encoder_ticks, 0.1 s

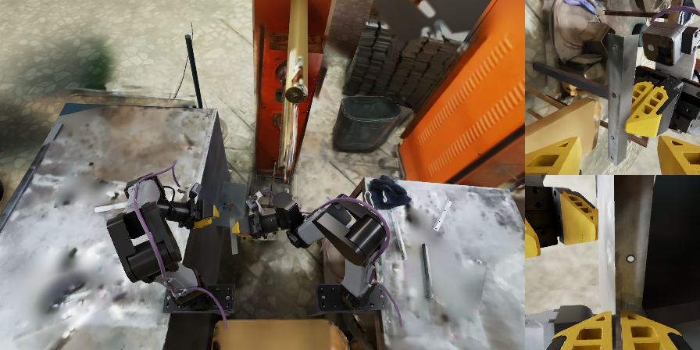R joints 42 109 31 57 -53 72, 188 122 90, -13 97 -21, 5 -20 -98, 1. L joints 26 96 55 -79 50 33, 219 197 119, 5 -83 -56, 10 -55 83, 45. Camera -81 46 921, 49 -1 -87, 0 -100 1
2530,3285,2400,2700,1445,2870,1,2344,3136,2677,1147,2617,2420,45

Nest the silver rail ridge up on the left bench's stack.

2529,3297,2410,2696,1422,2885,0,2344,3139,2678,1151,2621,2421,45
